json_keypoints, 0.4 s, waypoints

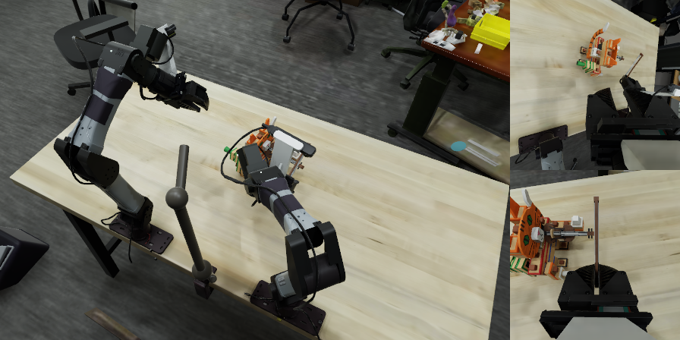R 285 -104 157, 75 -12 -65, -16 -99 0, 8. L 264 159 349, 49 -48 -73, 0 -83 55, 31. Camera -382 -345 1064, 56 29 -78, 47 -88 0
{"right": {"points": [195.3, -90.0, 235.1, 287.0, -90.6, 156.5, 282.7, -117.9, 156.5]}, "left": {"points": [205.6, 216.9, 436.4, 264.1, 137.7, 363.2, 264.1, 180.2, 335.0]}}

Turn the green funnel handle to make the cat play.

{"right": {"points": [195.4, -90.4, 235.3, 286.6, -94.7, 156.8, 283.4, -114.5, 156.7]}, "left": {"points": [240.1, 224.9, 389.0, 295.4, 147.8, 311.3, 272.6, 180.4, 279.4]}}
